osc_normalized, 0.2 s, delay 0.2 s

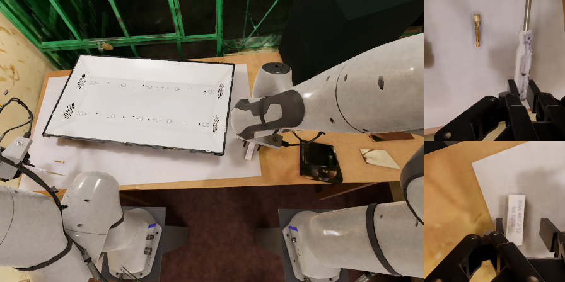R 296 -113 61, -24 7 -97, 29 96 -1, 49. L 208 723 59, 2 6 -100, -98 19 0, 18. Camera 3 1 833, 37 4 -93, 2 -100 -4

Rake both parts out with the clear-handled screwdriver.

[-0.003, 0.000, -0.089, 0.001, -0.009, -0.014, 0.05, 0.000, -0.001, -0.055, 0.014, -0.002, 0.000, 1.00]
